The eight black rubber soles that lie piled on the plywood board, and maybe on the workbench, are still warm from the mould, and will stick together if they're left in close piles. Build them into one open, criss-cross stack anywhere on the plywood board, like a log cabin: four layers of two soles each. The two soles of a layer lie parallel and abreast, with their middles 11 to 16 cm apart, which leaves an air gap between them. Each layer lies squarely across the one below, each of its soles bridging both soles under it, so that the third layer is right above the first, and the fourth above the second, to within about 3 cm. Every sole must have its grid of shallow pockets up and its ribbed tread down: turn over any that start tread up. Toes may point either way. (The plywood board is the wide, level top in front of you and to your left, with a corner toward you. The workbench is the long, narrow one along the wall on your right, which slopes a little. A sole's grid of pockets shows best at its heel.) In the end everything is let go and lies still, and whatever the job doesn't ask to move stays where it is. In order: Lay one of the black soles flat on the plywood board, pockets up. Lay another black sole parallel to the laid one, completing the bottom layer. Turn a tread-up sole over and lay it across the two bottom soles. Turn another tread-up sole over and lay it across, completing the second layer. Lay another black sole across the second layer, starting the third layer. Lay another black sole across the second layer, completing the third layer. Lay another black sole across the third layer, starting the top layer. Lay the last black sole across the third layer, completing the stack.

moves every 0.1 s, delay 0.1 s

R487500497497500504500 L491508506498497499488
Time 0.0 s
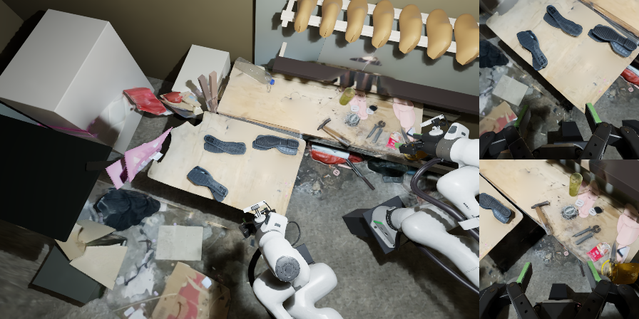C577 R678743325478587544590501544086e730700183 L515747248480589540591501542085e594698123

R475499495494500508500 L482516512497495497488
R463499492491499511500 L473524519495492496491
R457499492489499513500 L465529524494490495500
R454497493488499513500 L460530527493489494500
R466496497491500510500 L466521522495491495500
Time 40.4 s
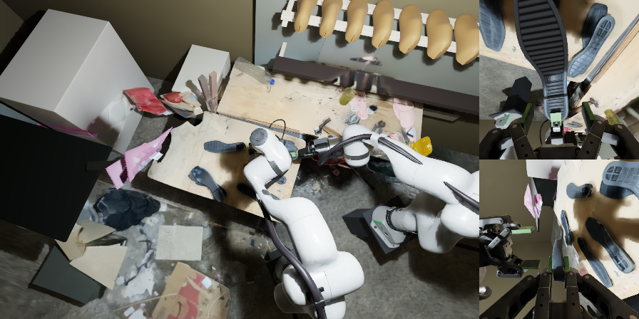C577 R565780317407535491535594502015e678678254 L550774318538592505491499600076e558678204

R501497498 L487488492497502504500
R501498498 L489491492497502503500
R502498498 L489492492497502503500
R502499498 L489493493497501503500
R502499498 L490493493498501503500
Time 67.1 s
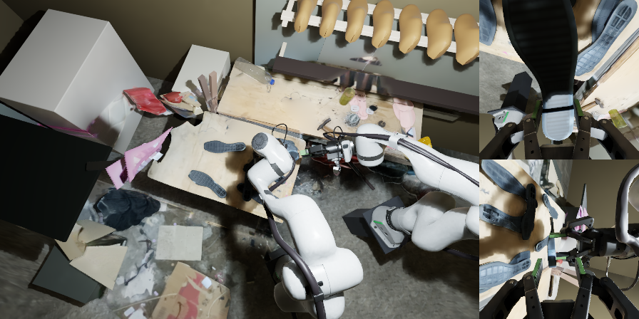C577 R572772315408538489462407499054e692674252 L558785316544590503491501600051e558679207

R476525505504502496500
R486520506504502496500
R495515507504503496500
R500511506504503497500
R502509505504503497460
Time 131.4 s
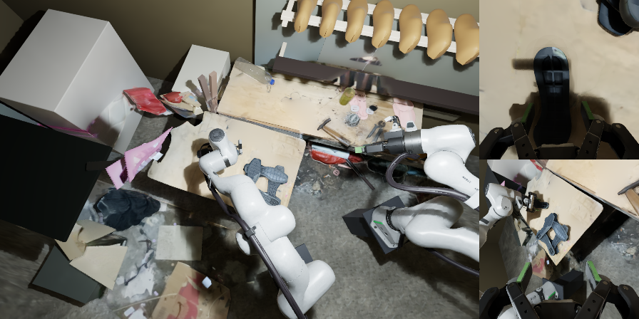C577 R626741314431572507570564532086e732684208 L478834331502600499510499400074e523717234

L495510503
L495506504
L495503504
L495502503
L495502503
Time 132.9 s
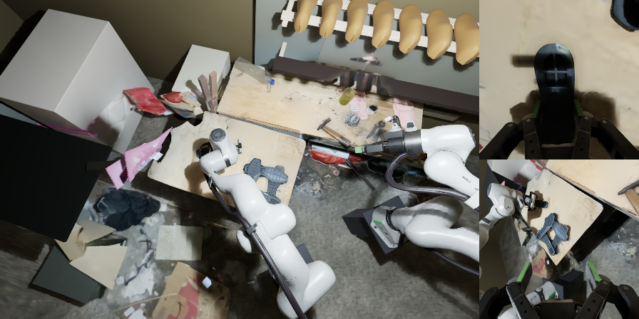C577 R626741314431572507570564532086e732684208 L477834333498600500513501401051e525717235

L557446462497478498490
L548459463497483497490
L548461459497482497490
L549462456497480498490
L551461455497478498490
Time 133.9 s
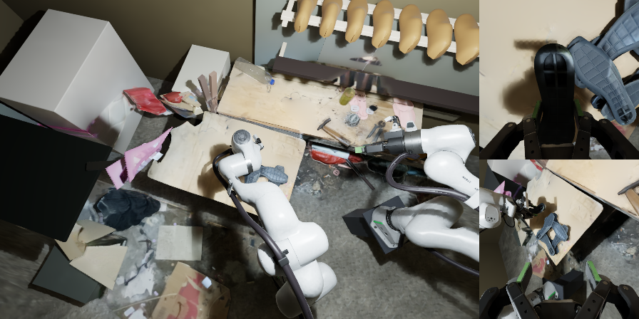C577 R626741314431572507570564532086e732684208 L503810320499600498553499416050e541692221

L508495485
L509495489
L508494491
L506494494
L503495496
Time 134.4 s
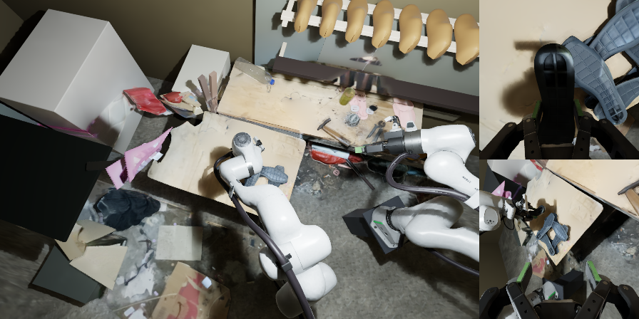C577 R626741314431572507570564532086e732684208 L504810316500600497556497417050e542690219

L502498499
hold
L500502502
L500502502
L500502502
L500502502
L500502502
L500502502
L500502502
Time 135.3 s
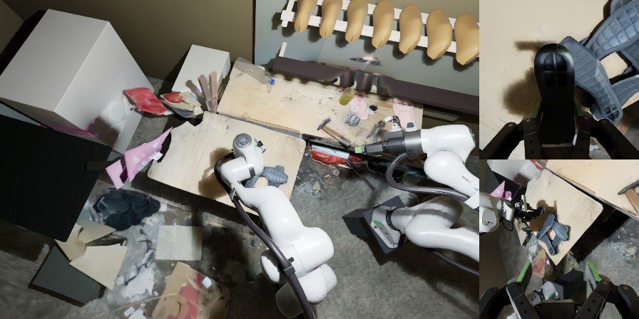C577 R626741314431572507570564532086e732684208 L505808315500600497556497417050e543688218

L499502502
L510503496499495499490
L521505490499489499490
L533506483498483500490
L541506477498479500490
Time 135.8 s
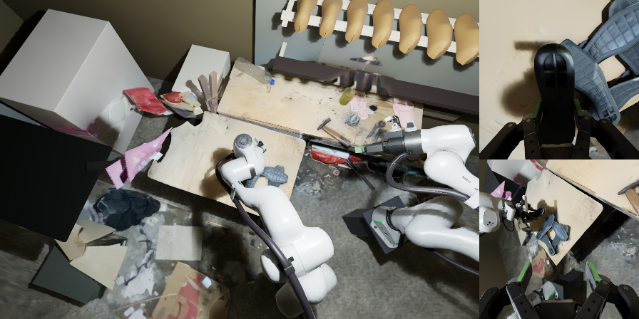C577 R626741314431572507570564532086e732684208 L508810314502600496559496419050e544688218

L537501477499481501490
L537499475500479502490
L537498472500478502490
L532497474500480502490
L535498473500479502490
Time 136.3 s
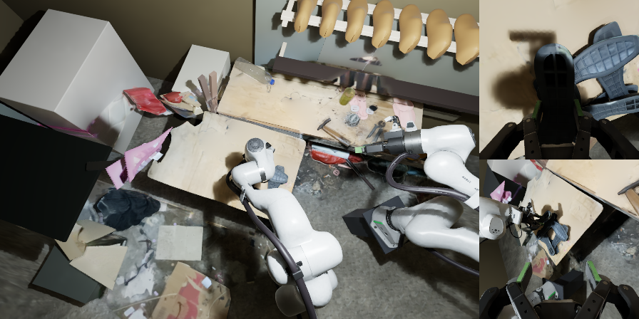C577 R626741314431572507570564532086e732684208 L522813308504600493575492434050e548685216

L536499473500478502490
L532499476500480502490
L535499475500479502490
L537499474500478502490
L532499477501480502490
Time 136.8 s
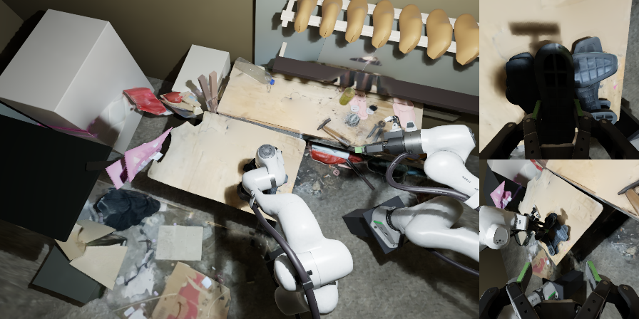C577 R626741314431572507570564532086e732684208 L535815300506599491588490453050e553682211

L535500476501479502490
L536501475501478502490
L531500477501480502490
L526508480501484502490
L520516484501487502490
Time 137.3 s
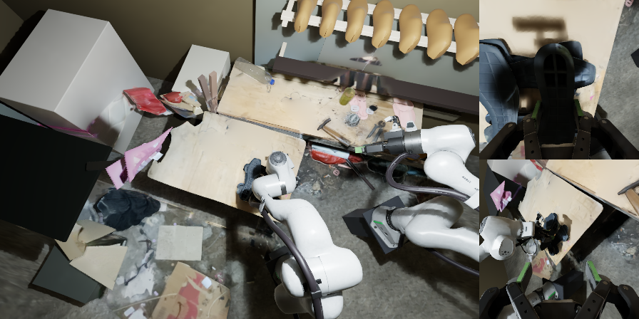C577 R626741314431572507570564532086e732684208 L548818292508599490596490474050e557679208

L512521490502491502490
L506523494502494502490
L503520499502496501490
L501516501501496501490
L500510503501497501490
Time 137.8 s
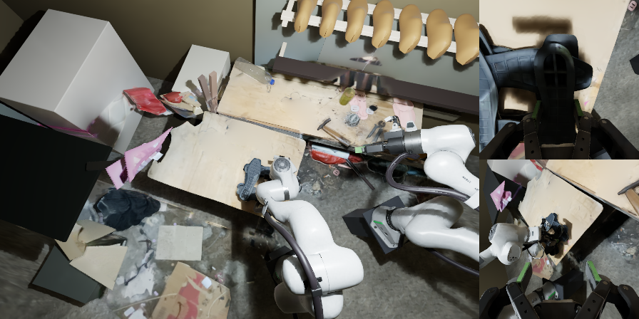C577 R626741314431572507570564532086e732684208 L552825288508599491598491480050e558680209

L499505503502497502490
L499501504502497502490
L499500504502497502490
L499500504502498502490
L499500503502498502490
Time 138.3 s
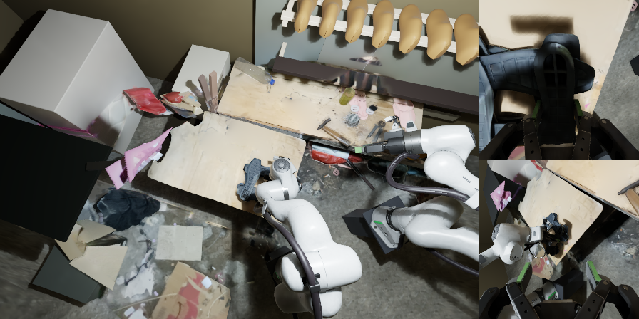C577 R626741314431572507570564532086e732684208 L552826288508599491598490481050e558680210

L499501502501498502519
L499501501501499501519
L498490501500500501519
L497479500500500501513
L497460495500500501519
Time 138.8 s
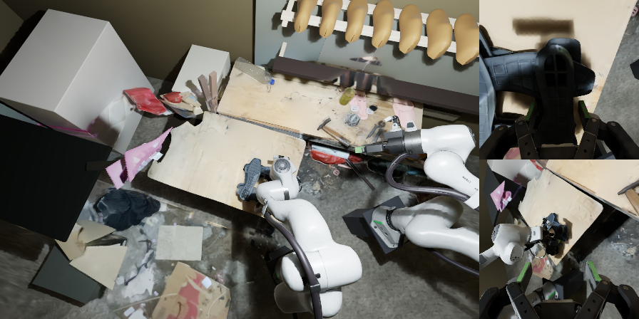C577 R626741314431572507570564532086e732684208 L552826290507599493598491483068e558680209

L498443490500500501516
L500433478500501502512
L503429467501500502500
L506430457502500502500
L510433451503500502500
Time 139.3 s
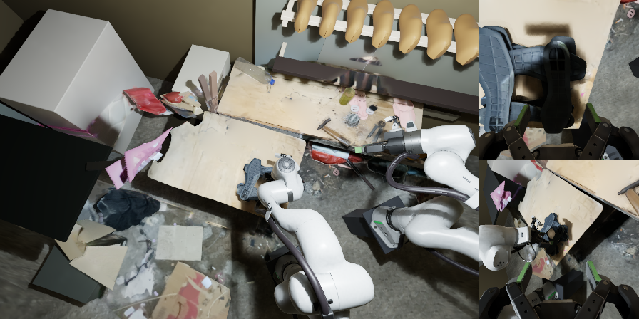C577 R626741314431572507570564532086e732684208 L551806287503600495598496483085e564675193

L511435448503500501500
L512436448503501501500
L511440451503501501500
L510445454503501501500
L509462466
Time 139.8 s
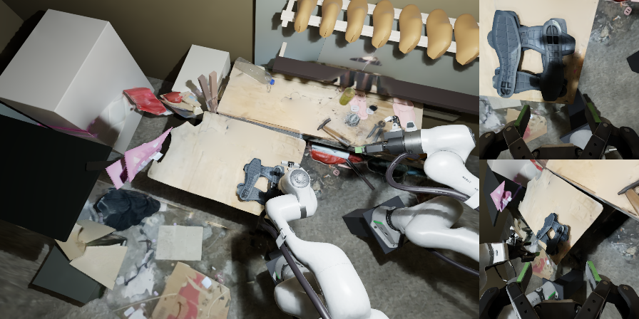C577 R626741314431572507570564532086e732684208 L552786274499600498599501483085e573673169

L508479476
L507492485500502497500
L506499490499502496500
L506501493498502496500
L506500494498502496500
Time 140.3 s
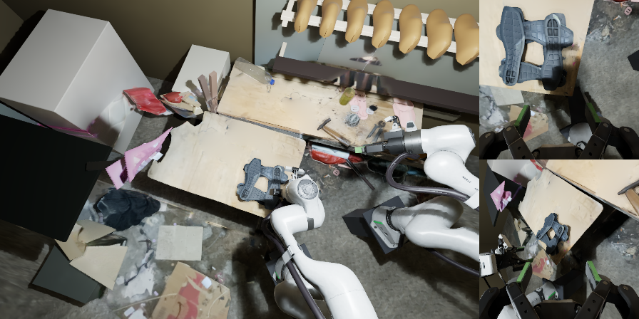C577 R626741314431572507570564532086e732684208 L553779268497600501599504484085e577675156

L505499495499502496500
L503498497499501497500
L501498498
L500497499
L500497501
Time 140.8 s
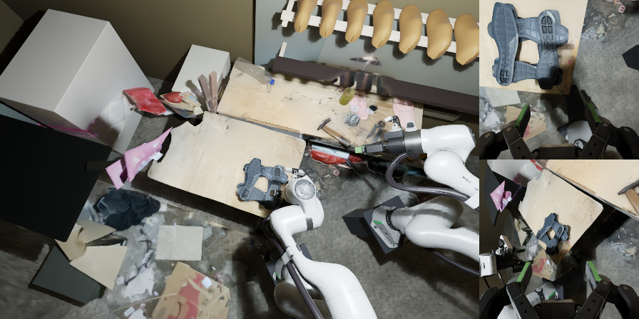C577 R626741314431572507570564532086e732684208 L554780267500600500598500483085e577675156

L500498501
L500499501
hold
hold
hold
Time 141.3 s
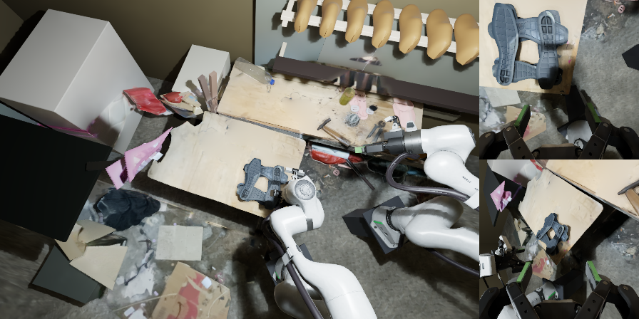C577 R626741314431572507570564532086e732684208 L554779267500600500598500482085e577675155

hold
hold
hold
hold
hold
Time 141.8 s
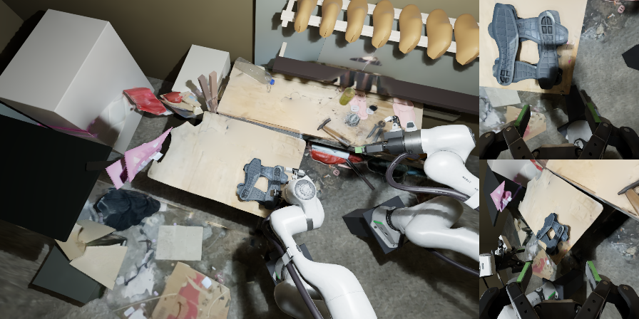C577 R626741314431572507570564532086e732684208 L554779267500600500598500482085e577675155

hold
hold
hold
hold
hold
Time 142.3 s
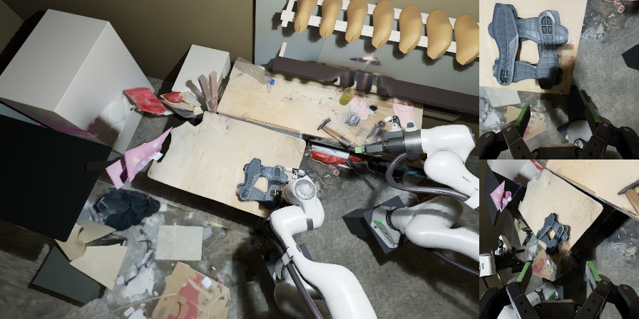C577 R626741314431572507570564532086e732684208 L554779267500600500598500482085e577675155

done
